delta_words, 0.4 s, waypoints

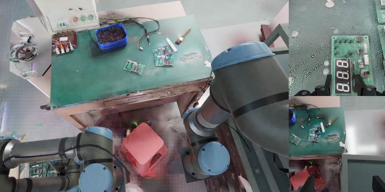R 436 192 351, -9 88 46, 98 1 17, 87. L -491 1337 -39, 12 88 -45, -97 0 -26, 39. Camera 1373, 0 91 42, 100 0 0

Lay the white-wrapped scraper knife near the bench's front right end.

L right 3 up 150 away 38 tipaway 5 cw 11 tipright 4 close 1
